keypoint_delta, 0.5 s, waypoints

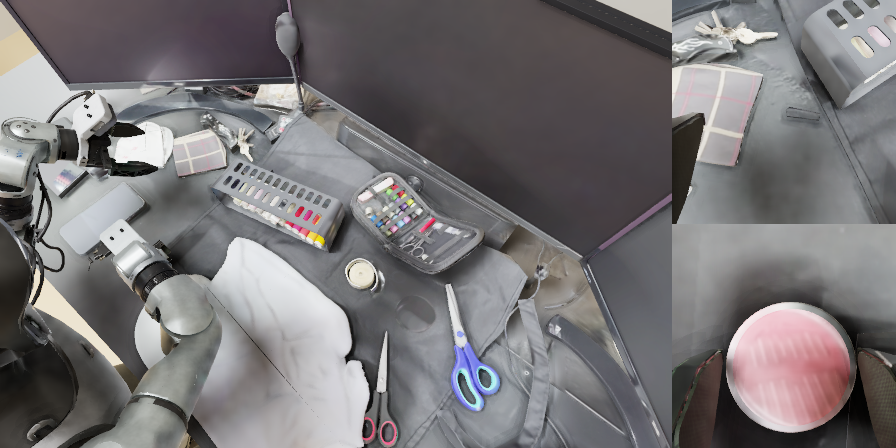R -364 765 306, -36 87 33, 69 1 73, 54. L -340 602 457, 72 60 35, 44 -1 -90, 82. Camera 781, -1 89 46, 100 1 0

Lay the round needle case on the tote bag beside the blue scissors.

R499500500506500504498500496 L500500500
